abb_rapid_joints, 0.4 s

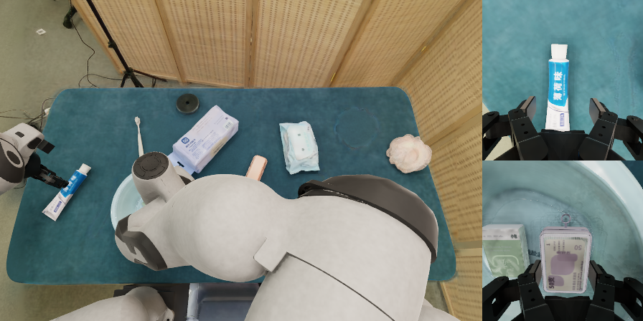R joints 48 21 9 -133 17 154 34, 270 197 53, -14 12 -98, -62 -78 -1, 55. L joints 23 4 15 -146 -3 150 24, 362 534 116, 2 0 -100, -48 -88 -1, 66. Camera 140 -24 854, 37 1 -93, 3 -100 0
T_ROB_R: MoveAbsJ [47.5,20.8,9.0,-133.2,16.7,154.1,34.3], vmax, fine, tool0;
T_ROB_R: g_MoveTo 55.1;
T_ROB_L: MoveAbsJ [22.9,3.5,15.0,-145.9,-3.0,149.9,24.0], vmax, fine, tool0;
T_ROB_L: g_MoveTo 66.2;

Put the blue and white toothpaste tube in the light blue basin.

T_ROB_R: MoveAbsJ [48.1,23.1,9.1,-131.5,14.5,154.2,36.7], vmax, fine, tool0;
T_ROB_R: g_MoveTo 69.0;
T_ROB_L: MoveAbsJ [22.9,6.9,15.1,-143.4,-3.8,149.6,24.4], vmax, fine, tool0;
T_ROB_L: g_MoveTo 66.4;
